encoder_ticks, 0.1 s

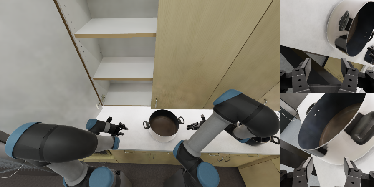R joints -236 -60 122 -98 -57 -112, 385 -375 172, 7 87 -48, 66 -41 -64, 50. L joints -189 -83 152 -176 -134 -41, 327 204 266, 10 -72 -69, 40 -61 69, 50. Camera -83 62 1161, 68 0 -73, -3 -100 -2
-636,1370,3436,932,1404,776,50,-100,1107,3781,46,523,1578,50

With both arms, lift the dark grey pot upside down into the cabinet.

-652,1409,3404,975,1426,800,50,-115,1196,3772,-74,509,1555,50
